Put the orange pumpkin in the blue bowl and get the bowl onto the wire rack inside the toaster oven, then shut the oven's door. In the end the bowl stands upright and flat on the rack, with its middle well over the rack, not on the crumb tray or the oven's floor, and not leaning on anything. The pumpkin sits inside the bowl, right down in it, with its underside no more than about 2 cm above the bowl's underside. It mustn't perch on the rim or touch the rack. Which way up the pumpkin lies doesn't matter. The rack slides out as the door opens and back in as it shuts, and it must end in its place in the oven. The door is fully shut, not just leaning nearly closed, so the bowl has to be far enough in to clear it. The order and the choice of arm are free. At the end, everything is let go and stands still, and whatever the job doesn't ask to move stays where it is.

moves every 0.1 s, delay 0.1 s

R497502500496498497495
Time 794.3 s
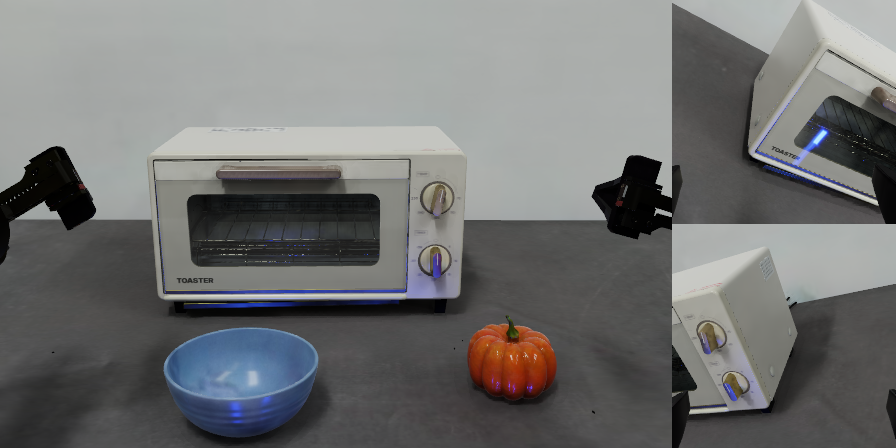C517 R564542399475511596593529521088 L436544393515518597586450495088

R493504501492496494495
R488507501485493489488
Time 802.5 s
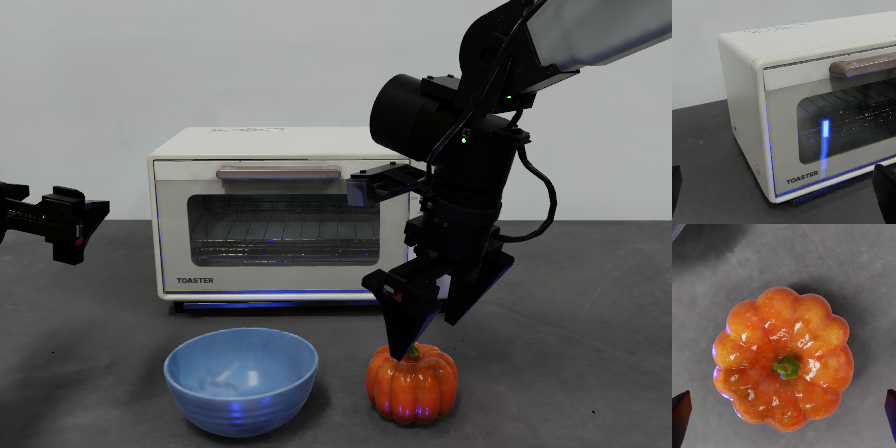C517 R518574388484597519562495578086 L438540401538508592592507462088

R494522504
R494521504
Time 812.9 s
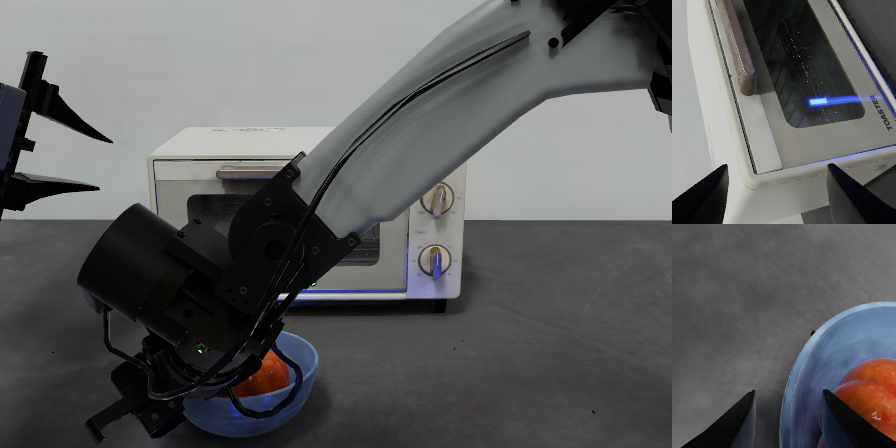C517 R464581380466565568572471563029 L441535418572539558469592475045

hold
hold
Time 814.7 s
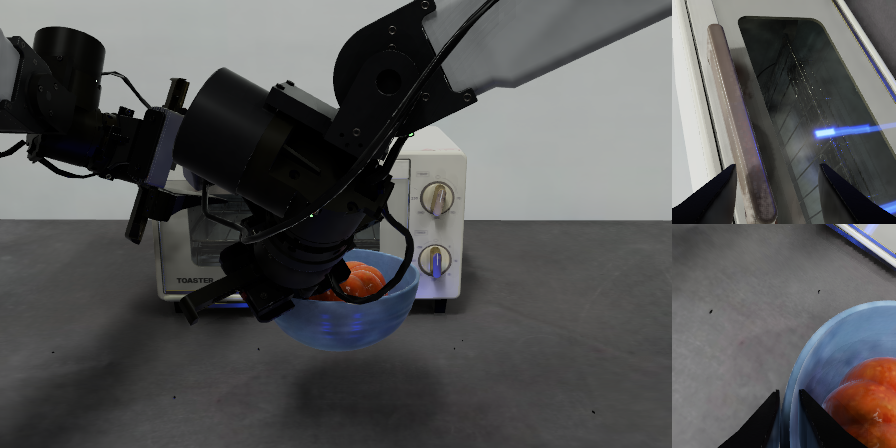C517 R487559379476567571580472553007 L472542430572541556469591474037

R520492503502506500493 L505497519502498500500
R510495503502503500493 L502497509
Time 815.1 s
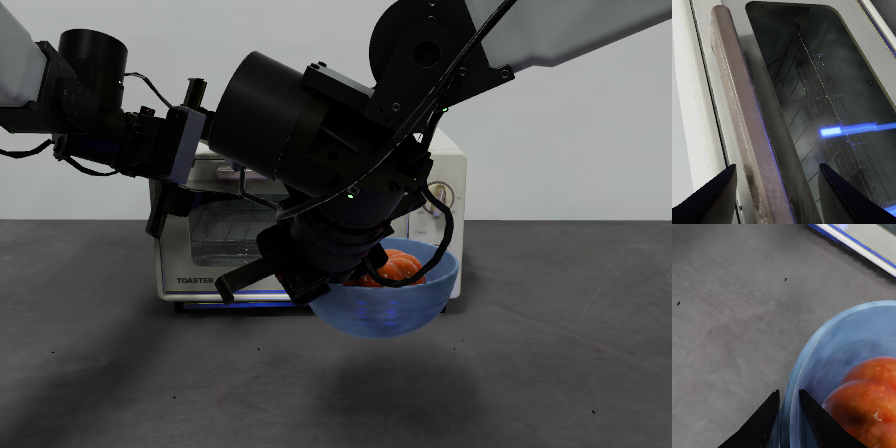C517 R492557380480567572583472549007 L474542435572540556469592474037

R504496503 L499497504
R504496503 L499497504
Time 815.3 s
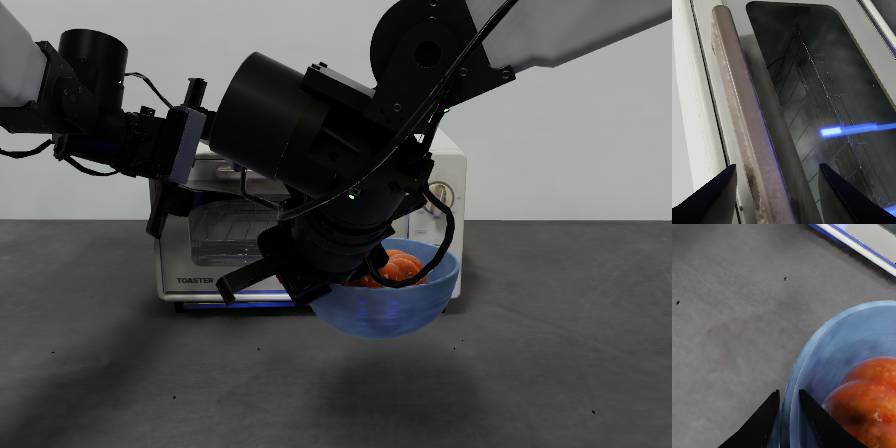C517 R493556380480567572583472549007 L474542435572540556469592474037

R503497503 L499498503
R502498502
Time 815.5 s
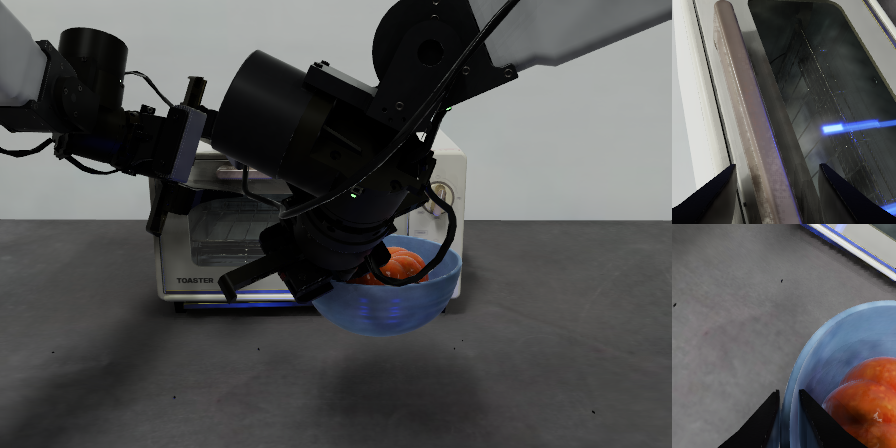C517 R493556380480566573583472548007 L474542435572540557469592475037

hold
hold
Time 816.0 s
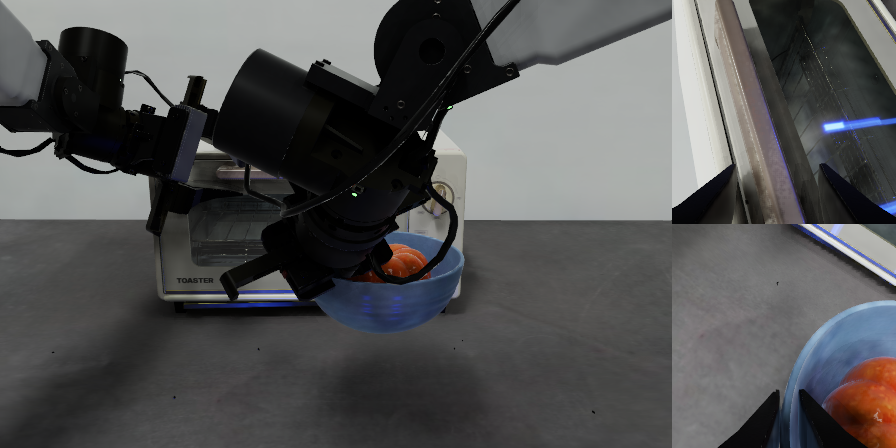C517 R493556380481565573583472547007 L474542436571540558469592475037

L500500500500500500462
L500500500500500500477
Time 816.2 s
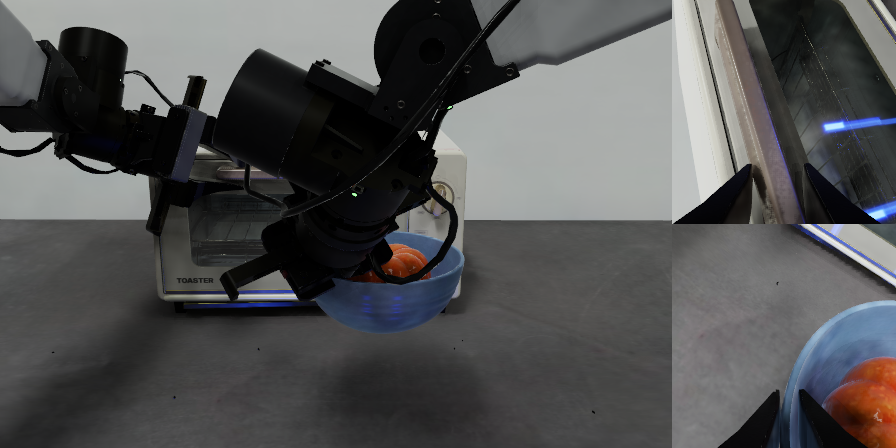C517 R493556380481565573583472547007 L474542436572540558469592475022

L500500500500500501479
L500501500500500501479
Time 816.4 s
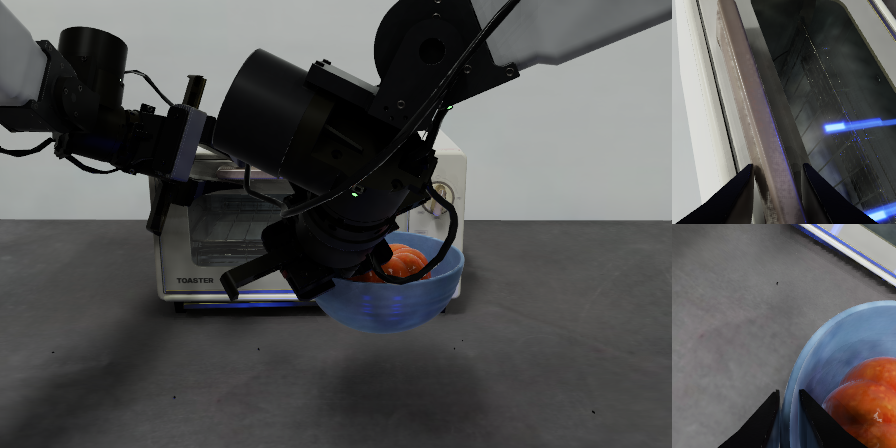C517 R493556380481565573583472547007 L474542436572539557470592475021

L500501500500500501479
L500505487506500501490
L500509474512500500490
L500514464515500500490
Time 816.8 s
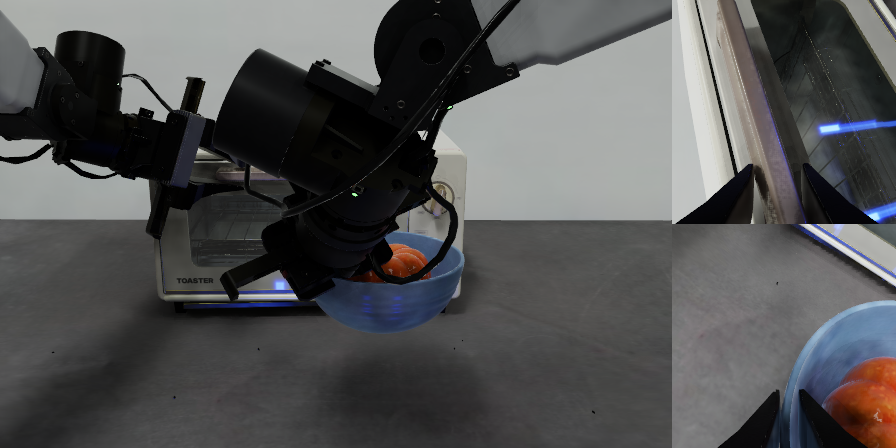C517 R493556380481565573583472547007 L474542433571536560470593480021

L500519461516500500490
L500524462514501500490
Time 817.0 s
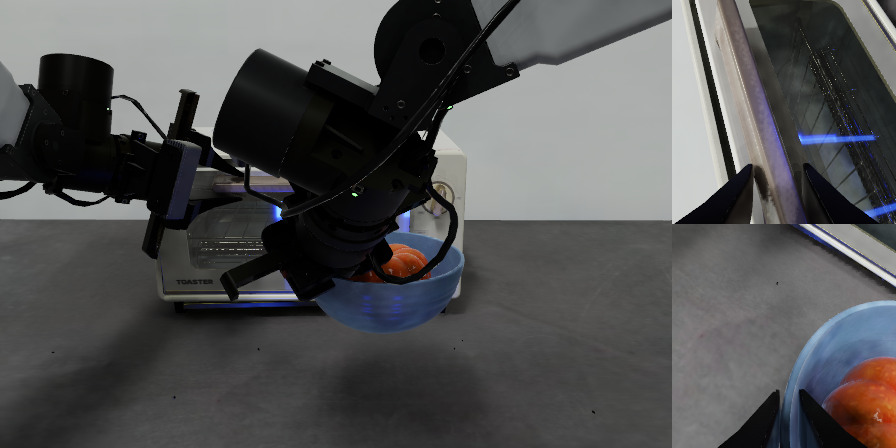C517 R493556380481565573583472547007 L474544427571528565469595493022

L500527464513501500490
L500527469510501500490
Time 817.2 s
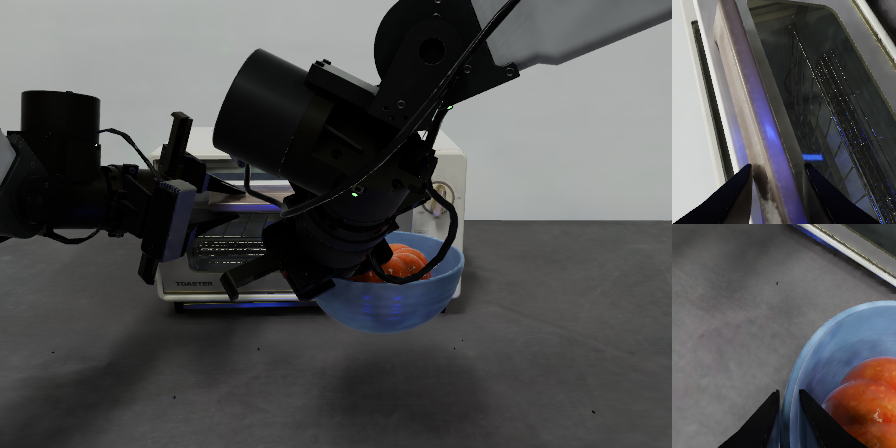C517 R493556380481565573583472547007 L474546420571520568469595505023

L500527473508501500490
L500520479502501500505
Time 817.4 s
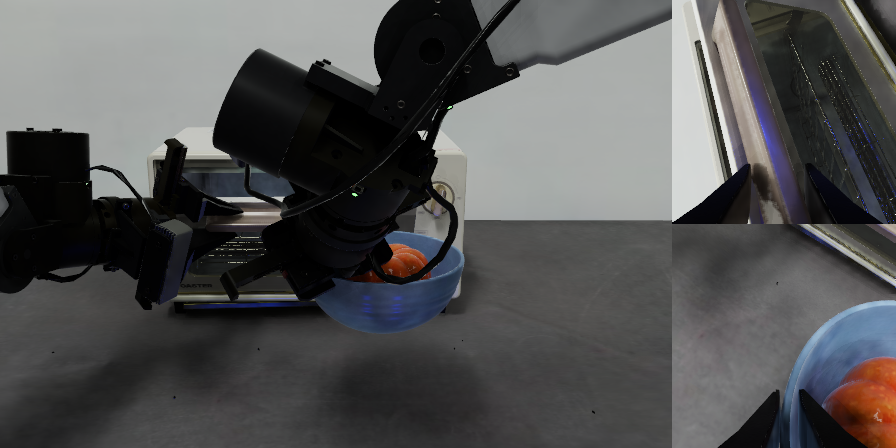C517 R493556380481565573583472547007 L474550415571513570469594514024

L499514482496501500500
L496512485490500501514
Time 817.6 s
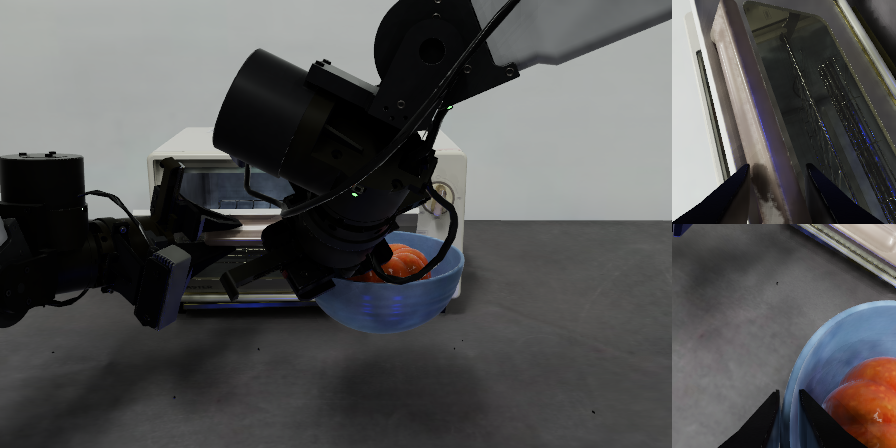C517 R493556380481565573583472547007 L474552413570512570468593516025

L494509488489499501509
L487505495485493503524
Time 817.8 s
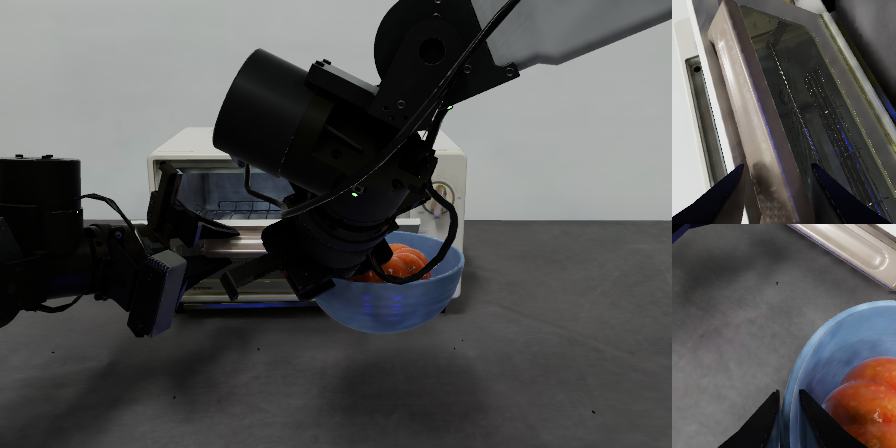C517 R493556380481565573583472547007 L473554410570516570467594511032

L482503501480488505519
L478511502476482503524
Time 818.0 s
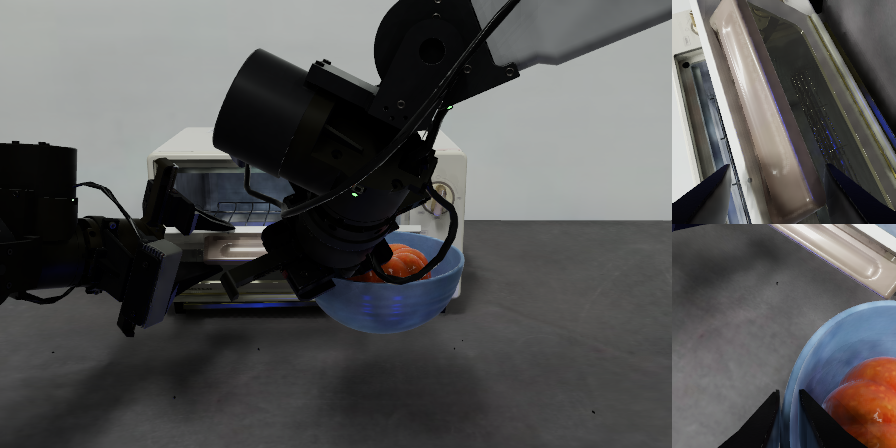C517 R493556380481565573583472547007 L471553410566523571465594502047

L478520499475479500515
L481529497476478498520
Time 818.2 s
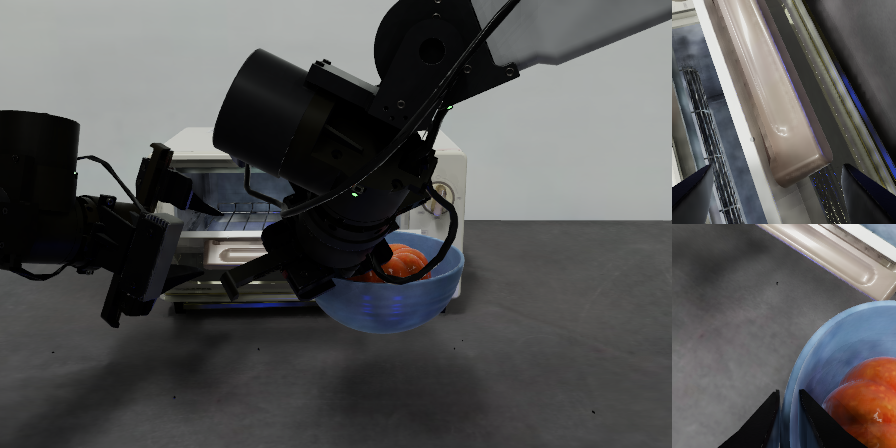C517 R493556380481565573583472547007 L467554410557535574464592485062

L485532499478477497513
L490532500484482498510
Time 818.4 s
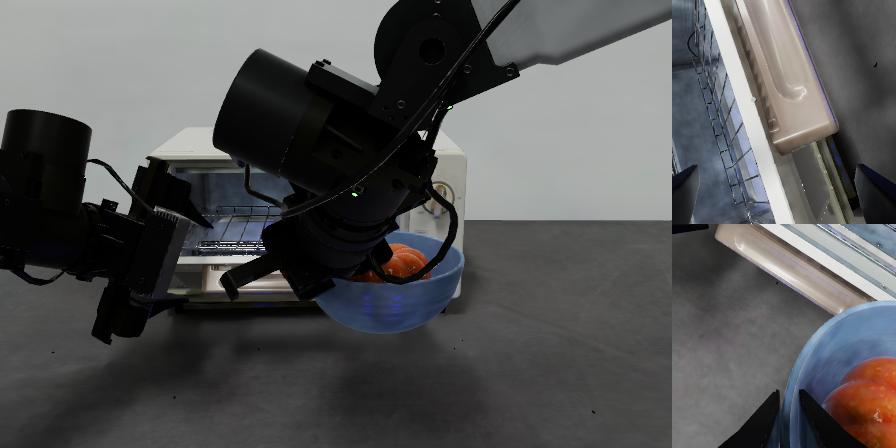C517 R493556380481565573583472547007 L464560410547546576468589466075

L494529501489486499505
L496523500495491499500
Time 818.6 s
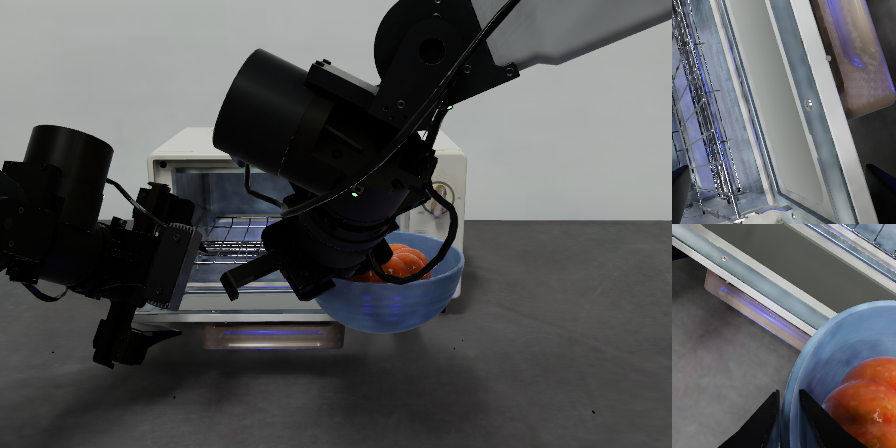C517 R493556380481565573583472547007 L462567409538555574472584453081

L496518499498493499500
L489507485500495499500
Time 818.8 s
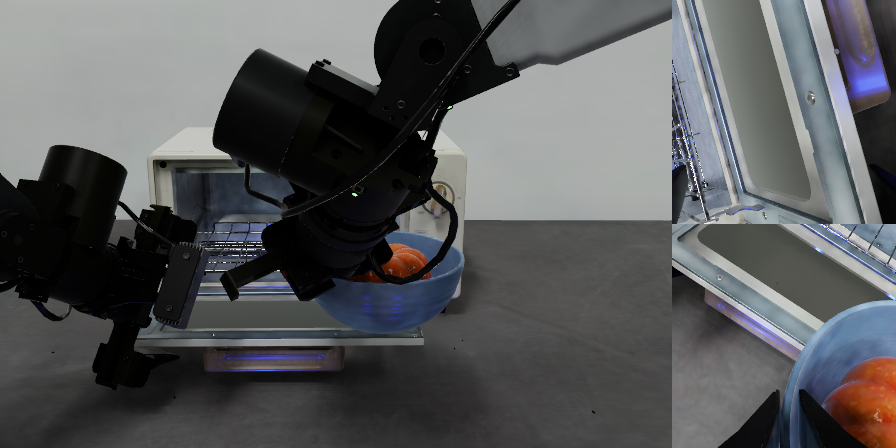C517 R493556380481565573583472547007 L461573409534559574474581448082

L482496473501497499500
L472489469498497499500
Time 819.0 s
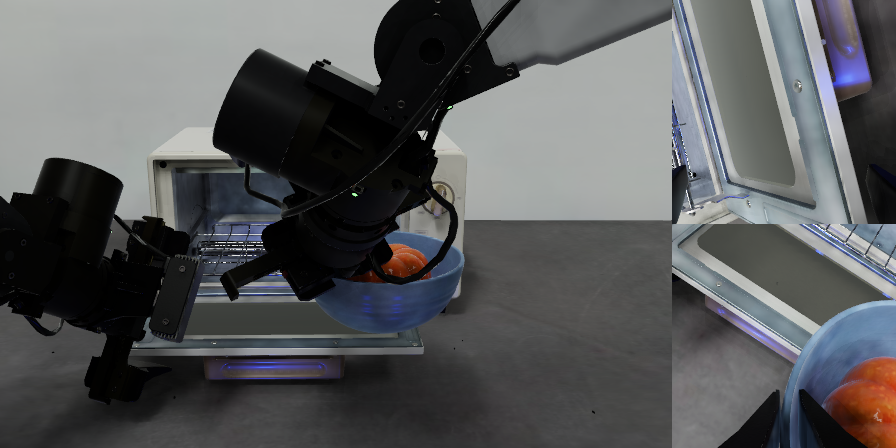C517 R493556380481565573583472547007 L459573406532557575475582448082

L465488470496497500500
L459484471495498500500
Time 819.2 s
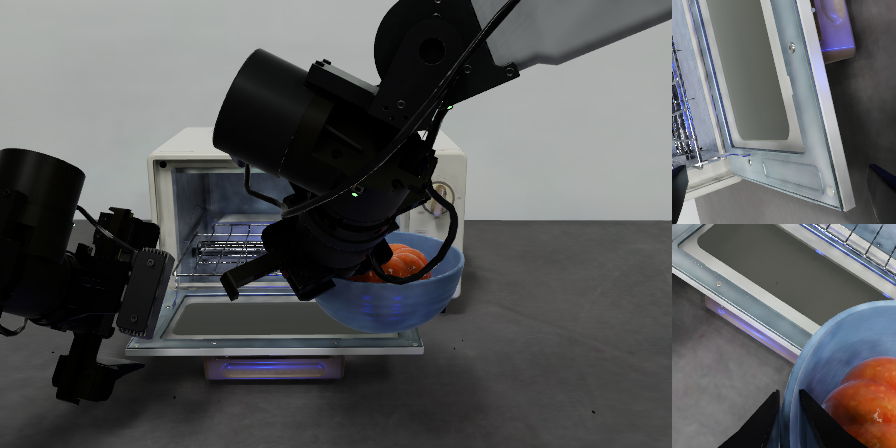C517 R493556380481565573583472547007 L452569400529557577478582448082

L458479472496499500500
L467481476497500500500
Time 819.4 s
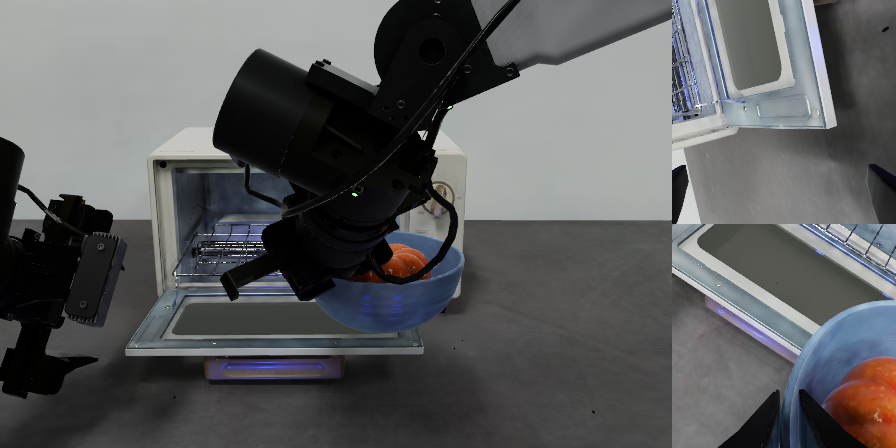C517 R493556380481565573583472547007 L443565396525558577480581445082

L478485480497502499500
L491493488499504499500
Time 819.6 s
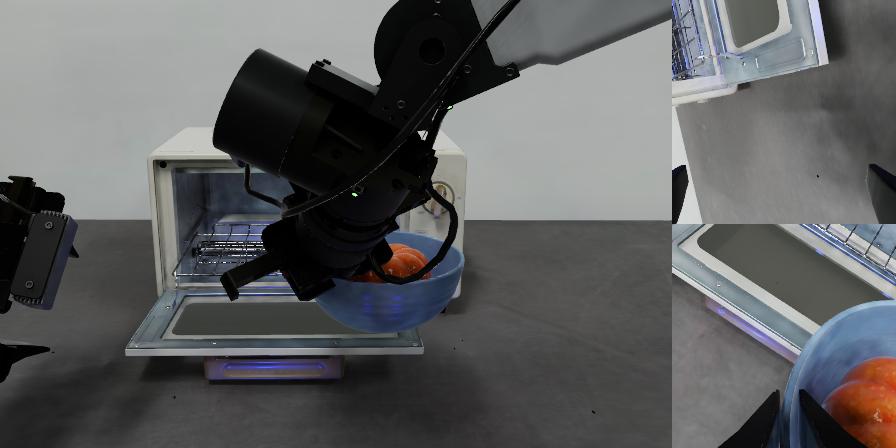C517 R493556380481565573583472547007 L435561392522560577481580443082

L502497495500505499500
L505500498500503499500
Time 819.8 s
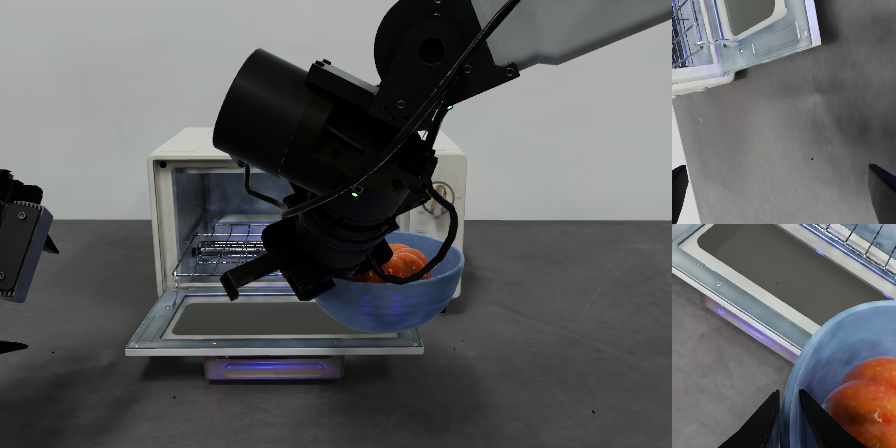C517 R493556380481565573583472547007 L433560390523561576480579443082

L503499500
L502498500
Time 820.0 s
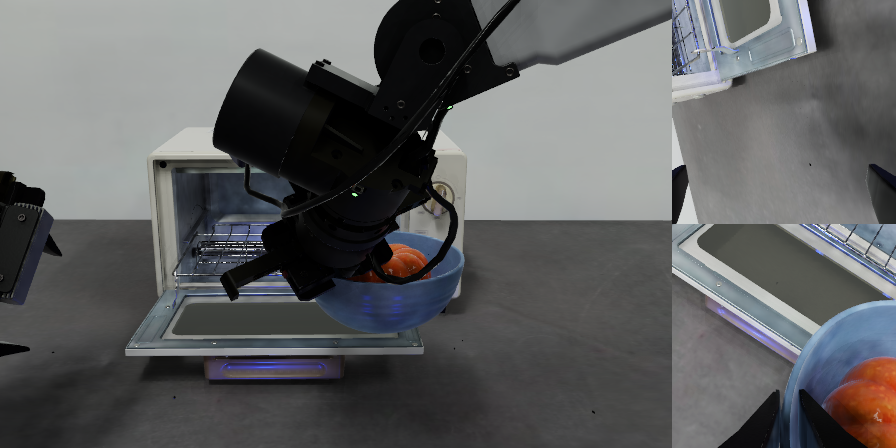C517 R493556380481565573583472547007 L434560390524561575479579442082

L501498500
L501499500
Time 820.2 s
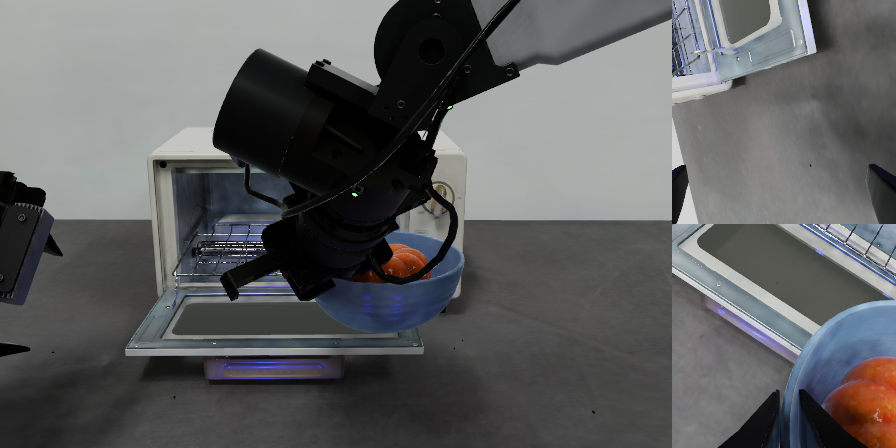C517 R493556380481565573583472547007 L434560390524561575479579443082

L502499500
hold
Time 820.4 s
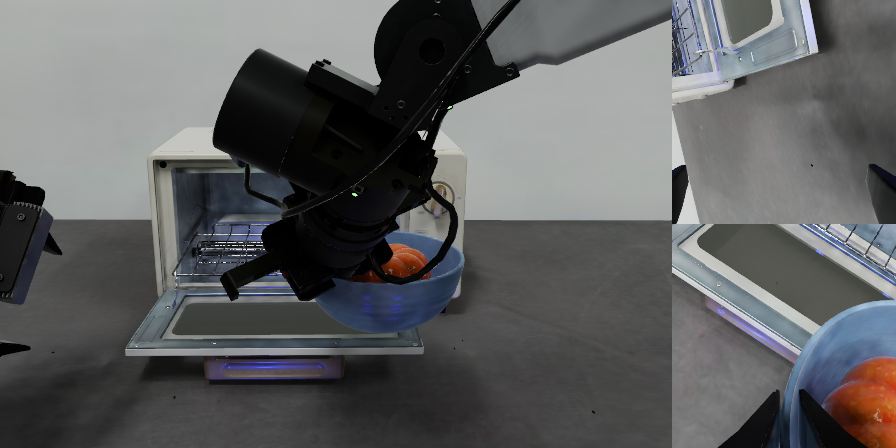C517 R493556380481565573583472547007 L434560390525561576480580443082

hold
hold
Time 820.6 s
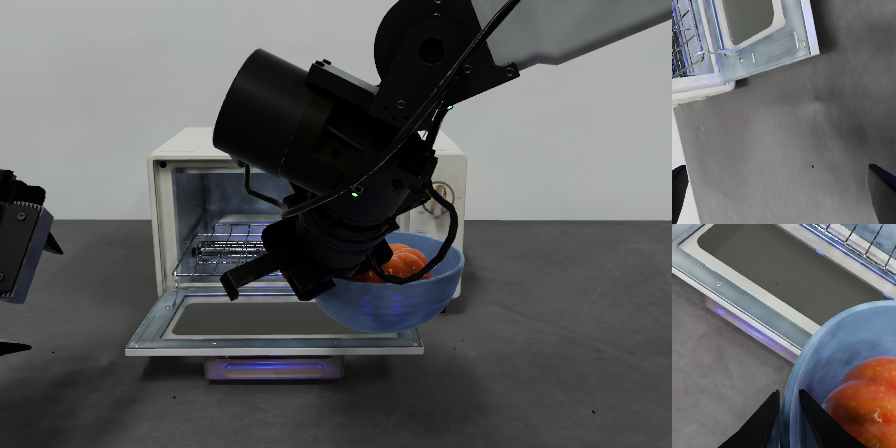C517 R493556380481565573583472547007 L434560390525560576480580443082

hold
R493501511500502500493
R485501522499504500493
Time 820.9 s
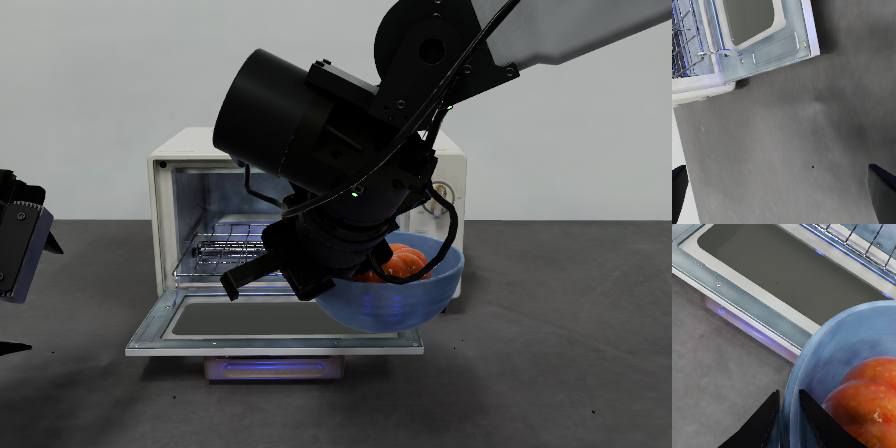C517 R493556381481565573584472547007 L434560390525560576480580443082

R473501536499506500493
R466501542498506500493
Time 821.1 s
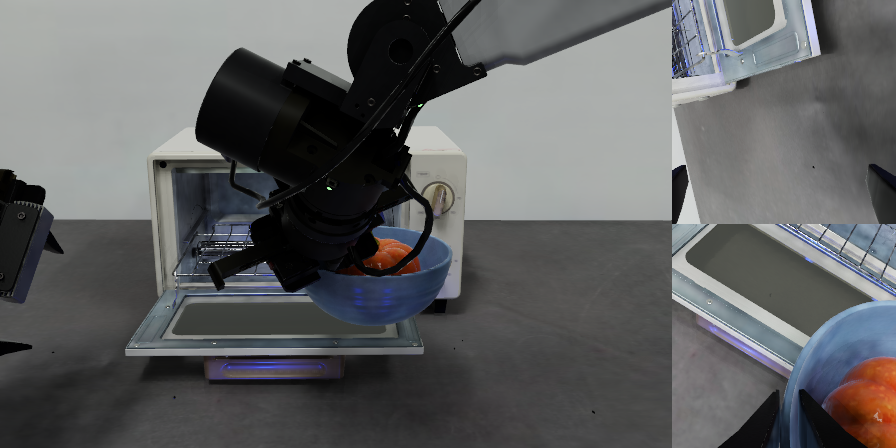C517 R490555387485565574586472543007 L434560390525560576480580443082

R465503545497506499493
R466504544497506499493
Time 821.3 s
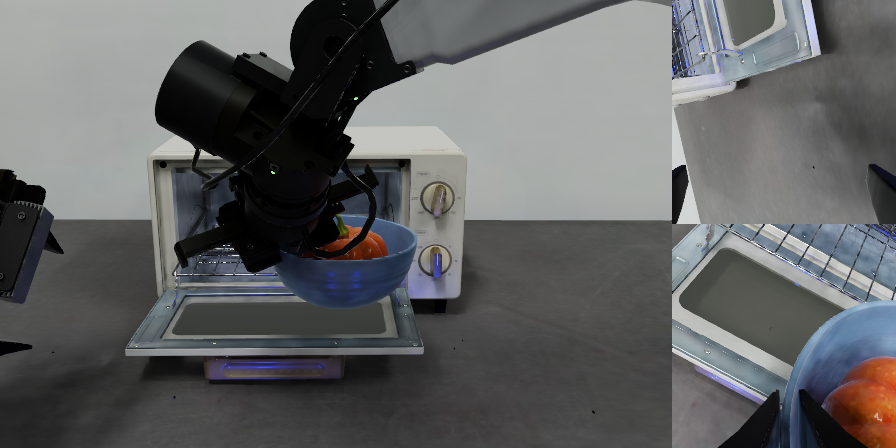C517 R483555396488565575588472538007 L434560390525560576480580443082

R467505544497507498493
R469506544496507498493
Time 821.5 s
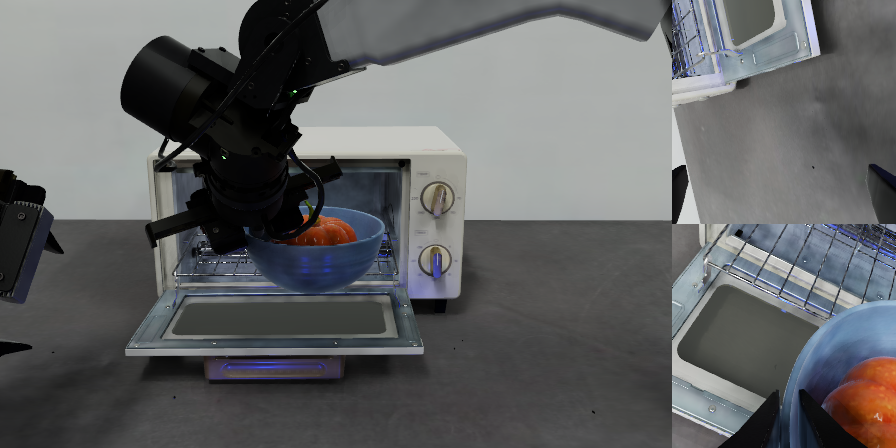C517 R476555405492566575590473533007 L434560390525560576480580443082

R480508543497504498493
R490509542497501499493
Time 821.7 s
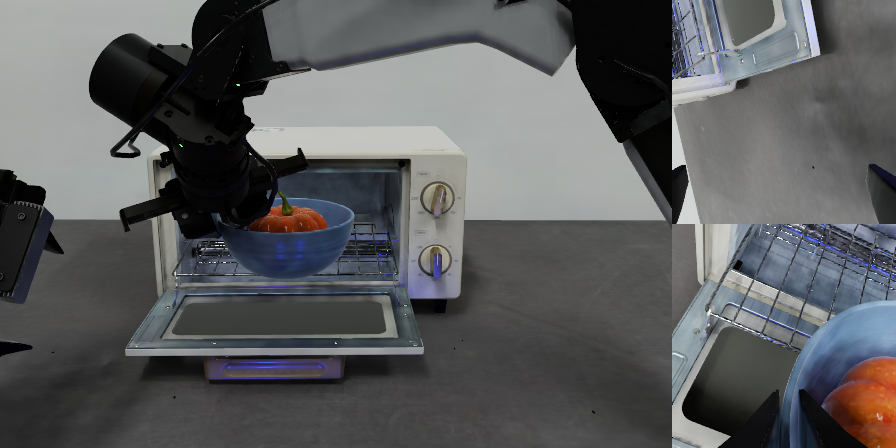C517 R471555414496566575592473529007 L434560390525560576480580443082

R495507541
R496508541498498499493
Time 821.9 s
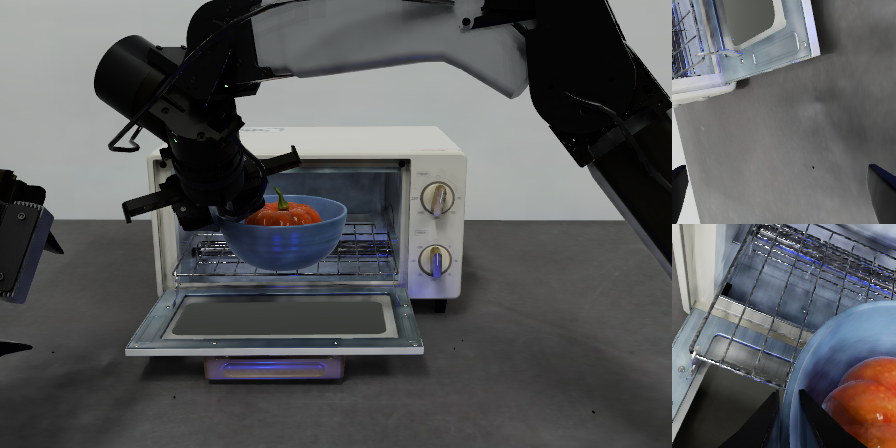C517 R470556423498567574592473527007 L434560390525560576480580443082

R496509536498497499493
R496510531498497498493
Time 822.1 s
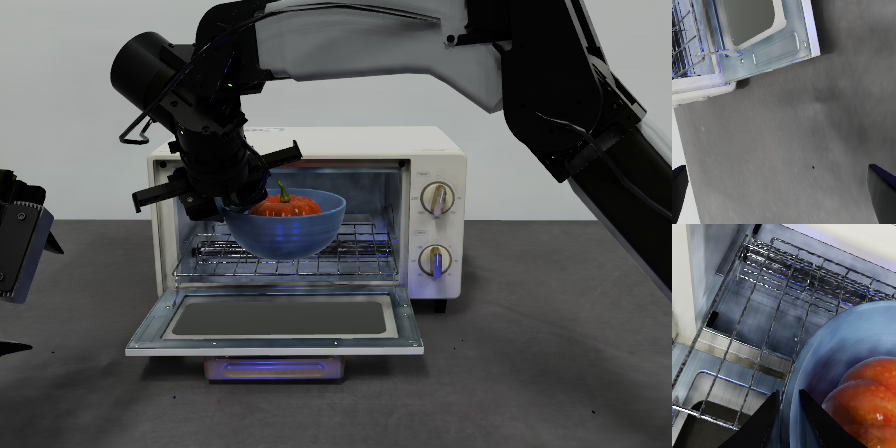C517 R470556431498567574592473527007 L434560390525560576480580443082

R496512518498497499493
R496515508498497499493
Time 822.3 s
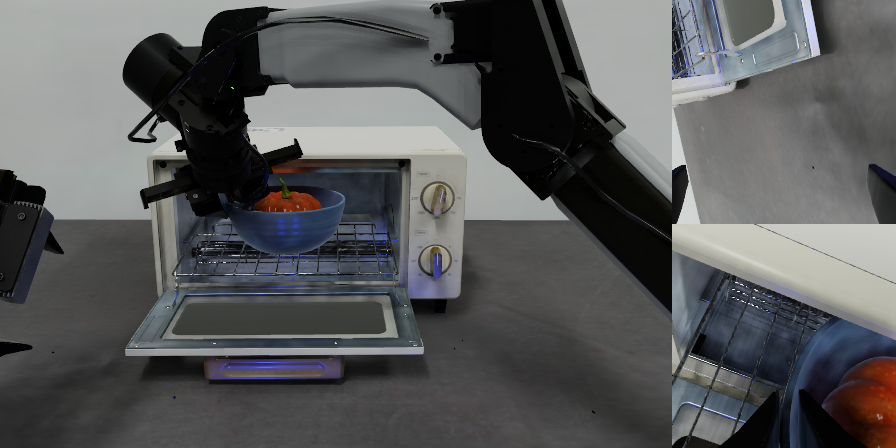C517 R470557437499567574592472527007 L434560390525560576480580443082

R494512501498497500493
R494508499
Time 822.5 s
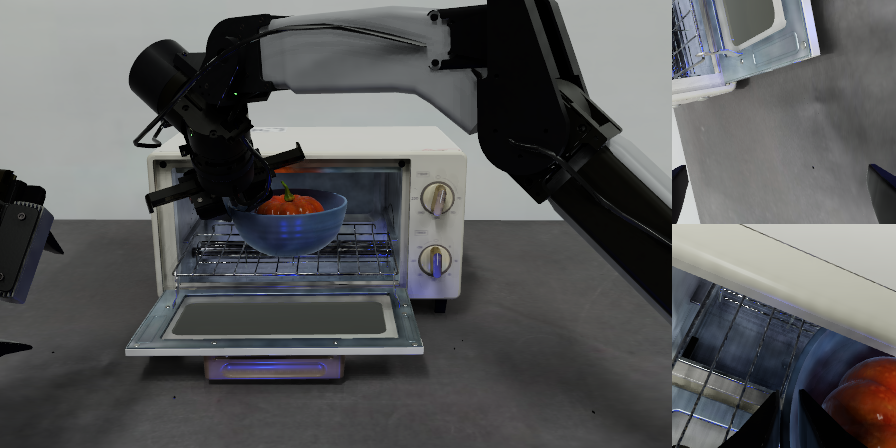C517 R470559438498567574592472528007 L434560390525560576480580443082

R495507499499498500516
R495506499499498500516
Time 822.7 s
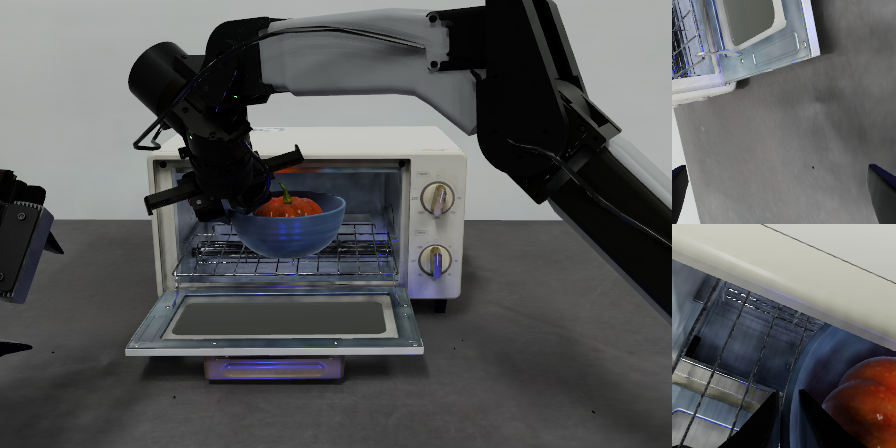C517 R470559438498568574592472528009 L434560390525560576480580443082

R496506499499498500512
R496506499
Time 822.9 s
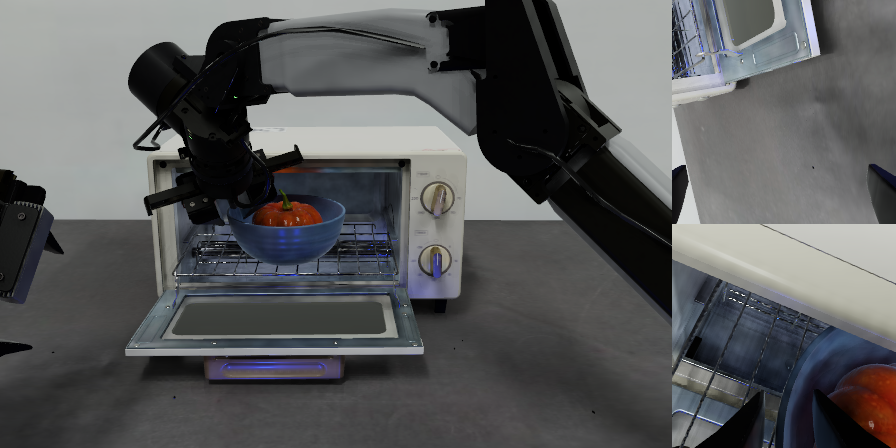C517 R469559439498567574592472528021 L434560390525560576480580443082

R497506499
R497504499
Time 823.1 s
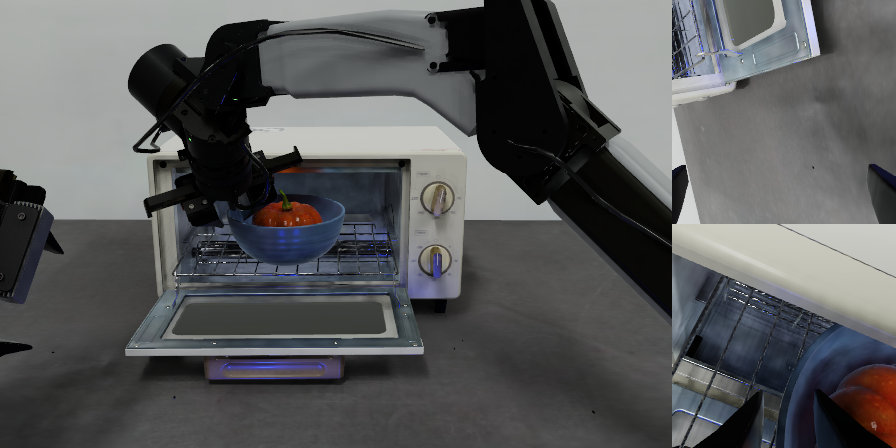C517 R469560438498567574591472529022 L434560390525560576480580443082

R498503499
R499502499
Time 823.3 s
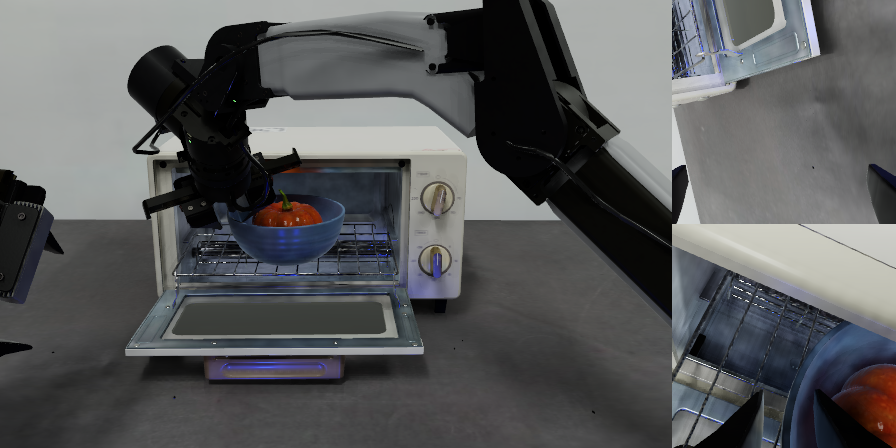C517 R469560438497568573591472529022 L434560390525560576480580443082

hold
hold
